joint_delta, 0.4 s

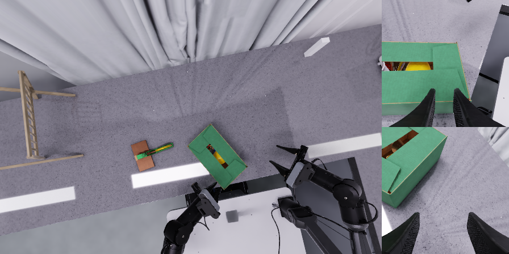R joints -2 69 -64 40 57 -79, 310 -181 186, 52 52 -68, 82 -51 25, 59. L joints -23 65 -52 -49 47 64, 232 68 162, 35 -73 -58, -90 -44 1, 21. Camera 430 129 867, 8 -1 -100, -20 -98 0

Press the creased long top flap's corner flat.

R449508468539543436501 L532409504640510302515
